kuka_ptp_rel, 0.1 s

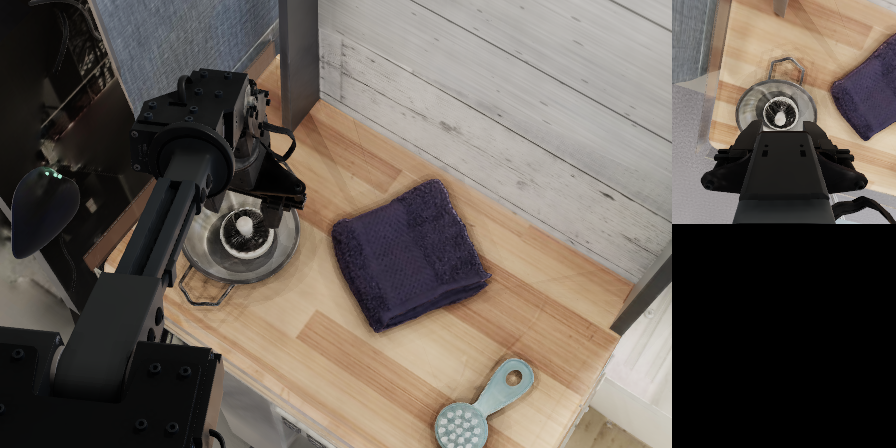R joints 28 13 17 1 59 8, 287 152 81, 2 0 -100, 32 -95 1, 42. Camera 61 -91 764, 34 23 -91, 57 -82 0

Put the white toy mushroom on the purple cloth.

PTP_REL {A1 0.01, A2 -0.03, A3 -0.09, A4 0.00, A5 0.09, A6 0.02}
GRIP(42.0)
